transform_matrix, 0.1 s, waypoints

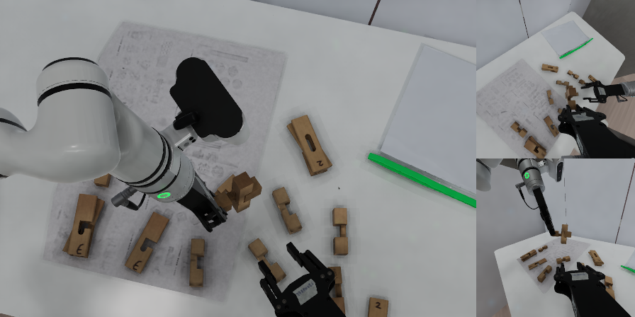R 279 -44 105, 61 70 -37, 73 -68 -7, 39. L 315 58 183, 6 -27 -96, -68 -72 16, 19. Camera 157 -17 949, 28 7 -96, 26 -97 0
right matrix: 0.298 0.733 0.611 0.279 0.226 -0.677 0.701 -0.044 0.927 -0.071 -0.368 0.105; gripper: 0.039
left matrix: 0.733 -0.678 0.060 0.315 -0.642 -0.718 -0.269 0.058 0.225 0.159 -0.961 0.183; gripper: 0.019

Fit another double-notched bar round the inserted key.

right matrix: 0.322 0.754 0.573 0.264 0.320 -0.656 0.683 -0.059 0.891 -0.037 -0.453 0.085; gripper: 0.040
left matrix: 0.742 -0.668 0.064 0.314 -0.631 -0.727 -0.269 0.058 0.226 0.159 -0.961 0.184; gripper: 0.000
